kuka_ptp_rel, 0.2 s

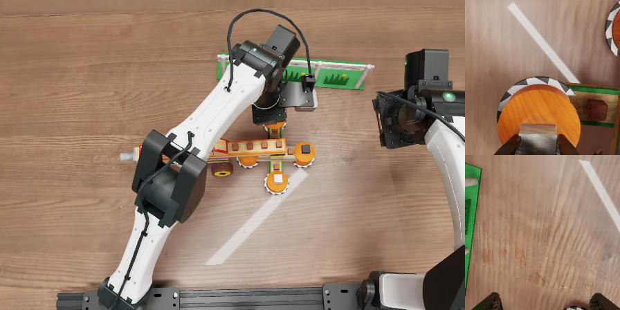R joints -5 87 73 -57 -2 76, 344 -277 167, 36 -3 -93, -92 -17 -35, 44. L joints -35 135 124 -68 10 52, 399 -63 96, 5 -28 -96, -100 -3 -4, 17. Camera 20 38 903, 33 -1 -94, -2 -100 0

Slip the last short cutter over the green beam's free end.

R: GRIP(44.2)
L: PTP_REL {A1 0.02, A2 -0.02, A3 -0.10, A4 -0.01, A5 -0.01, A6 0.00}
L: GRIP(0.0)
